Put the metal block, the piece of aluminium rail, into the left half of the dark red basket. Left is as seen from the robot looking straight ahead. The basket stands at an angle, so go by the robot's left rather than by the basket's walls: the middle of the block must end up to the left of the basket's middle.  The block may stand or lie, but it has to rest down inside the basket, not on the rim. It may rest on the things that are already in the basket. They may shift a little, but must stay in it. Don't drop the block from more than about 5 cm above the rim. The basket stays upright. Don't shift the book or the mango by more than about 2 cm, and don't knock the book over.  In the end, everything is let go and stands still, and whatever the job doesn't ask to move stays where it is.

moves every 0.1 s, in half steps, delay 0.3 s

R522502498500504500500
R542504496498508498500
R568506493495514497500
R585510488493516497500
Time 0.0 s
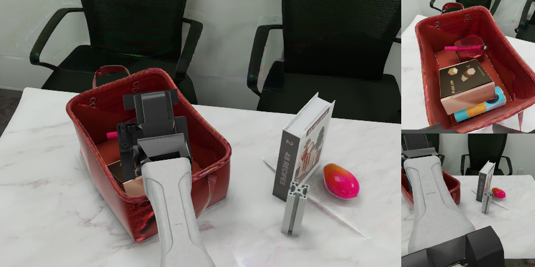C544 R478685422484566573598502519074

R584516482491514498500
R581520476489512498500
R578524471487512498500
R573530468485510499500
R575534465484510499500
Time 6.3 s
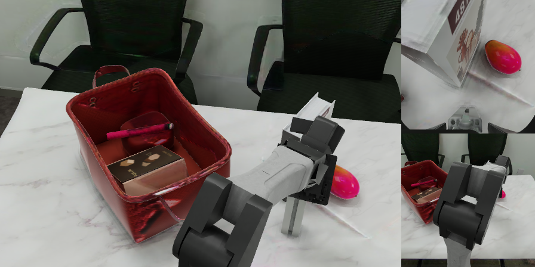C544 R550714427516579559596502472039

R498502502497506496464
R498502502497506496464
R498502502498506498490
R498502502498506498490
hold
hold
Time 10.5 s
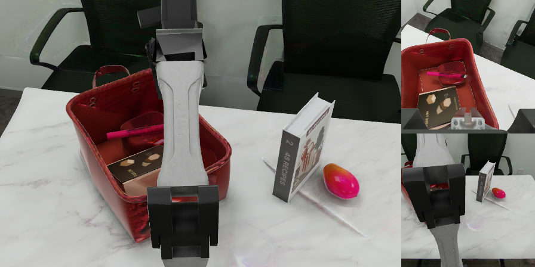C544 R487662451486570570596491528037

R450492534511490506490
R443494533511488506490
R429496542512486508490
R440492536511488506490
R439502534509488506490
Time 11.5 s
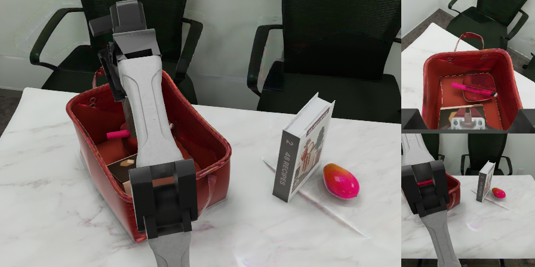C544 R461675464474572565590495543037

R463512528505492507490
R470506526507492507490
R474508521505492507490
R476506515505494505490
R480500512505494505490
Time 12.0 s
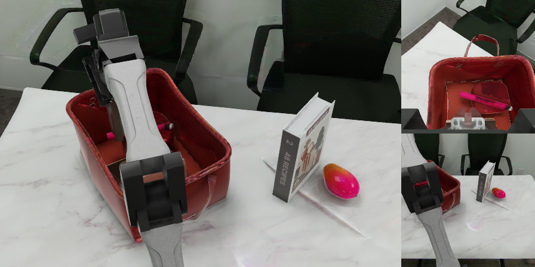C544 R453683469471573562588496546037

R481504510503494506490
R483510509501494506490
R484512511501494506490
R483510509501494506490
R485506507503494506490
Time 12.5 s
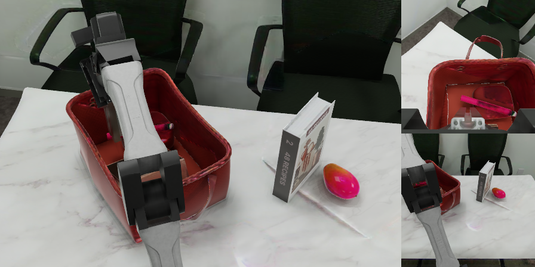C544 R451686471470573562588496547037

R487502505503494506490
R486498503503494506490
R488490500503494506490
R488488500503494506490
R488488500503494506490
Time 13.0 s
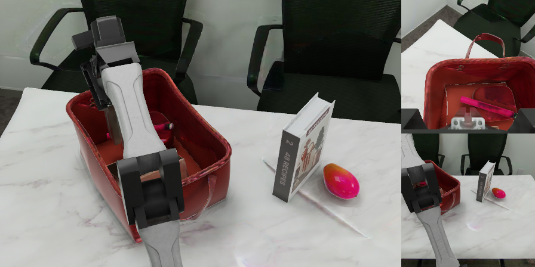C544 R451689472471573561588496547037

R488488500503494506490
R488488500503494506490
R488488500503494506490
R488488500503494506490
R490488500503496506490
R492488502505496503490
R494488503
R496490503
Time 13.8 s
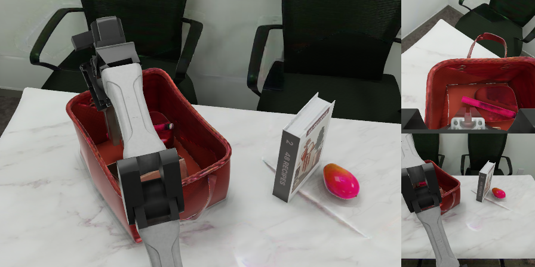C544 R450689472469573561588497548037

R498490500
R500492500
R500492500
R500492500
R500492498
R500494498
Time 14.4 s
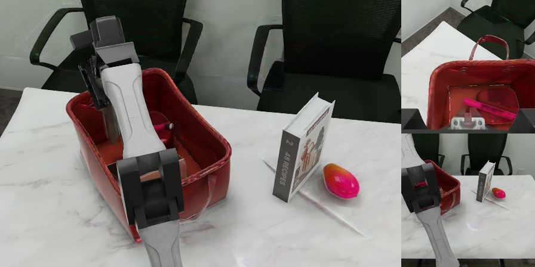C544 R449689472468572561587498549037

R500494498
R502492498
R502494498
R502494498
R502494498
R500500498
R499506496500500500490
R499510494
R500510490498500498490
R500506490
R500498492500500500490
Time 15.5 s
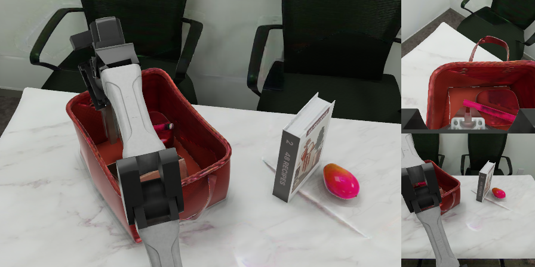C544 R449690473468572561587497549037

R501498494
R503494493
R503498493500500500490
R502502491
R502498491
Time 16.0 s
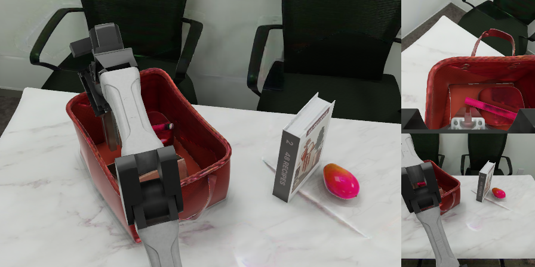C544 R448694472468574559587498550037

R502502491500500500490
R502504491
R501498494500500500490
R501498496
R501500496500500500490
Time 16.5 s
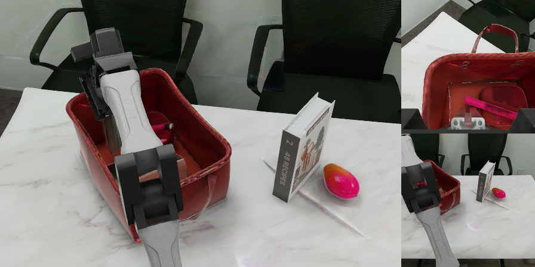C544 R448698472468576557587499550037

R501506496
R501510496498500498490
R501516496
R501520496496500499490
R501524496494500499490
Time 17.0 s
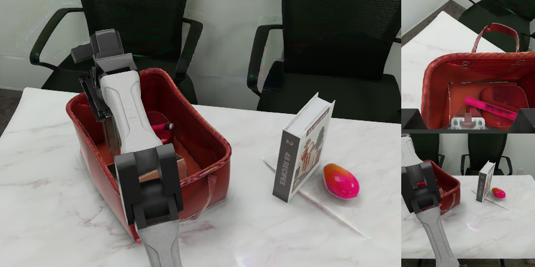C544 R448698473468575558587498550037

R502530498493500497490
R502536498491500498490
R502538498491500498490
R502534498493500497490
R502530498493500497490
R502528498
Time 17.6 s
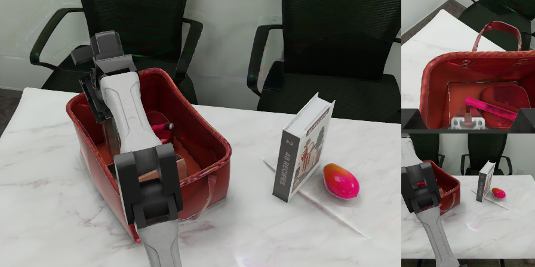C544 R448700473468576557587499550037

R502532500493500497490
R502534500493500497490
R502534500494500499490
R502530500
R502528500
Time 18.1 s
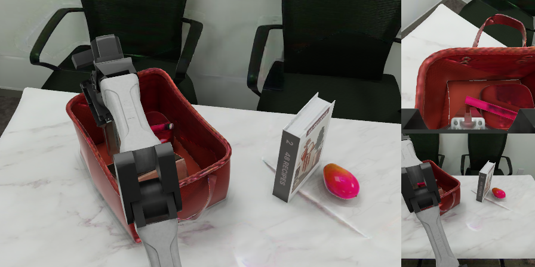C544 R448704473469578555587499550037

R502532498496502499490
R505534495493502497490
R505534495495502497490
R505534495
R505540493495502497490
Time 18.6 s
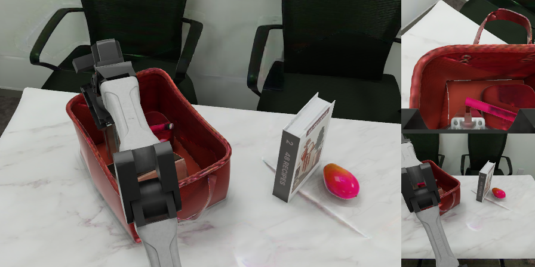C544 R447707474469578554587500550037

R505534493
R503522495
R504516497
R506516497
R505518495
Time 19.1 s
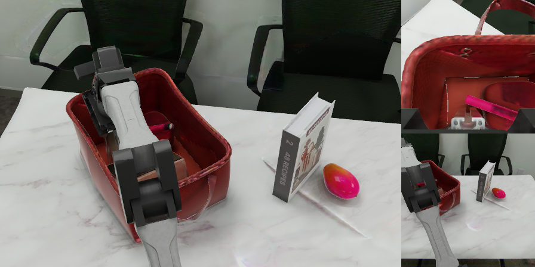C544 R447713473469579553587500550037

R507520493
R500500500500500500490
hold
hold
hold
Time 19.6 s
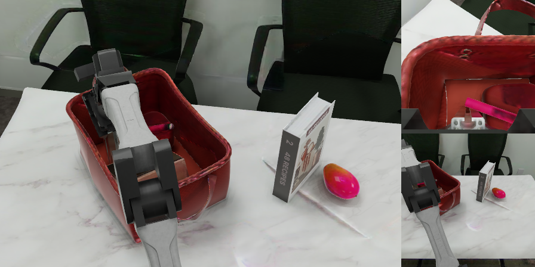C544 R447713474469578554587500550037

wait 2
R502502498
R501502496
R501502496498500500520
R501502496498500500520
R503504495498500498519
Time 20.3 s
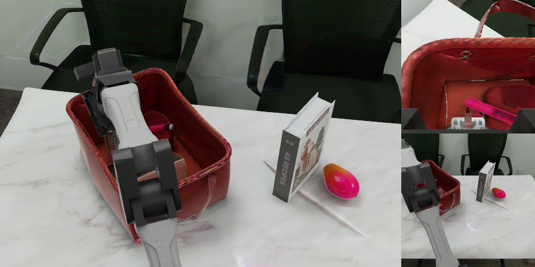C544 R447713475469578555587500550037

R503504495
R503506493
R503508493
R504512491
R504512491
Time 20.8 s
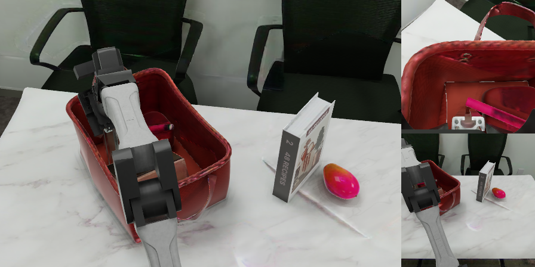C544 R447712475468577555587500550055

R504492491
R504468491498500498500
R510432480498500498520
R519418462493500497520
R529426439489500496510
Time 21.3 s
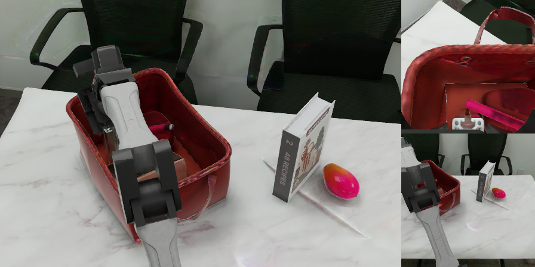C544 R446708477467575558586499550055

R537442426485500495500
R537488428478500492500
R531498439478500492500
R525498452484500493500
R523498461487500494500
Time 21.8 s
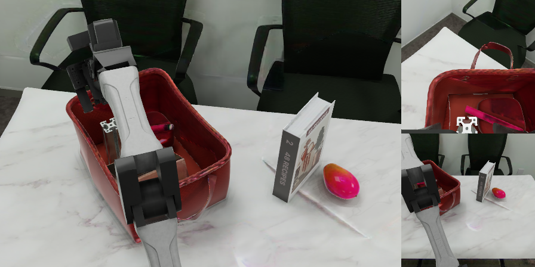C544 R446691476465570562586498550075

R520494468491500496500
R519494470491500496500
R519492472491500496500
R519492472493500495500
R519492474493500497500
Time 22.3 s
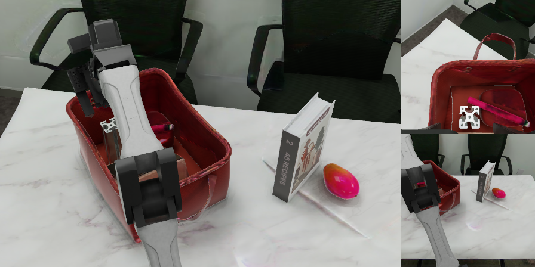C544 R447692472466573559586499551075

R519500474491500496500
R519500474491500496500
R519500474491502496500
R519500474491502496500
R519500474491502496500
R519500474491500496500
R519500474491500496500
R518498476493502497500
R516496479495500497500
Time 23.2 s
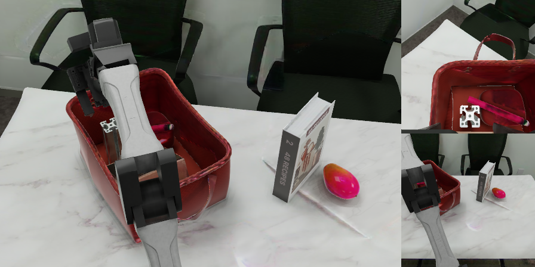C544 R447691472466574559586499551075

R517496481495500497500
R515494483
R515492483
R515492485
R515492485
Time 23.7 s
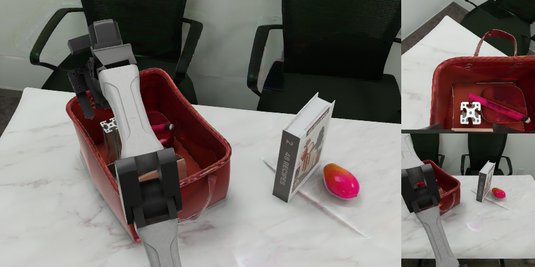C544 R448692471467575557586500551075

R515492485
R515492485
R515492485
R515492485
R515494485
R515498485
R515498485
R514498487
R514496489
R514496489
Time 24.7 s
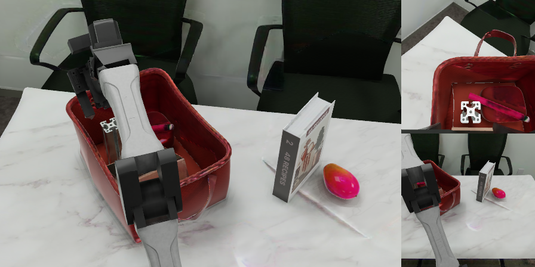C544 R448691470467575557586500551075

R514496489
R514496489
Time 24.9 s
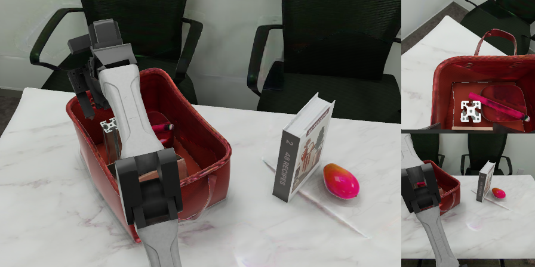C544 R448691470467575557586500551075

done
